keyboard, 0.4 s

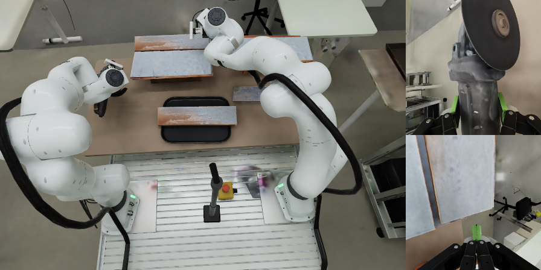R 41 910 978, -1 82 57, -1 -57 82, 1. L -521 984 714, -50 76 40, 84 54 2, 61. Camera 1069, -1 91 42, 100 2 0

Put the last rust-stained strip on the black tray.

R> x1 L> a1 f24 s2 x40
